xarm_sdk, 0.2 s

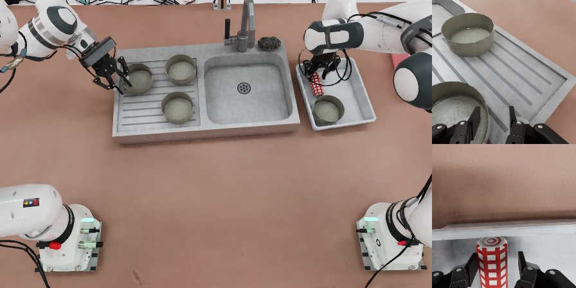R 580 -370 27, -18 -6 -98, 13 -99 3, 55. L 481 372 119, -46 -53 -72, -77 64 2, 41. Camera -99 33 1037, 36 1 -93, 0 -100 -1
right.set_servo_cartesian([579.9, -370.4, 27.5, 178.0, 11.0, 7.4])
right.set_gripper_position(531)
left.set_servo_cartesian([480.7, 372.2, 119.4, 178.4, -44.3, -128.5])
left.set_gripper_position(390)

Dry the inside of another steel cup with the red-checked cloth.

right.set_servo_cartesian([582.1, -362.9, 16.1, 179.9, 9.8, 6.8])
right.set_gripper_position(528)
left.set_servo_cartesian([489.0, 365.3, 109.5, 180.0, -44.9, -129.1])
